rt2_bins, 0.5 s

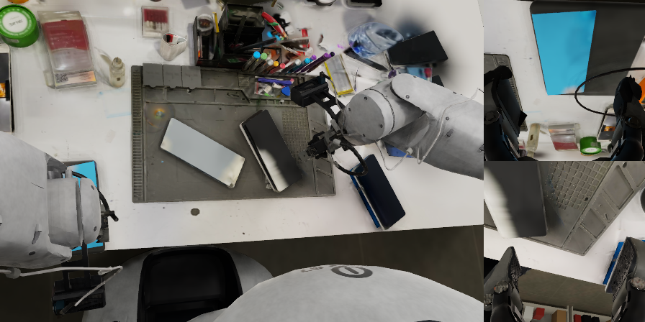R 357 -203 96, 0 -1 -100, 43 -90 0, 91. L 210 272 124, 0 0 -100, -9 100 0, 89. Camera 154 199 856, 22 -28 -93, -6 -96 28

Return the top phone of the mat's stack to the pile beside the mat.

0 145 166 130 128 128 128 60 128 128 128 128 128 128 65
